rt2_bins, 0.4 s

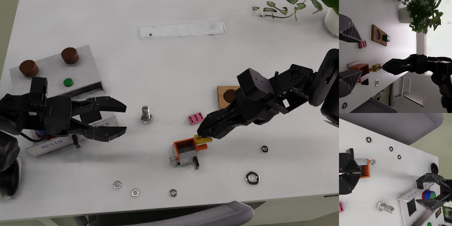R 434 -74 112, -8 70 -71, 99 11 0, 2. L 476 126 131, 0 -97 -25, -100 0 0, 52. Camera 147 37 767, 47 -4 -88, -8 -100 0

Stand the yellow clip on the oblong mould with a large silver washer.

0 124 127 129 128 128 137 255 128 128 128 128 128 128 131
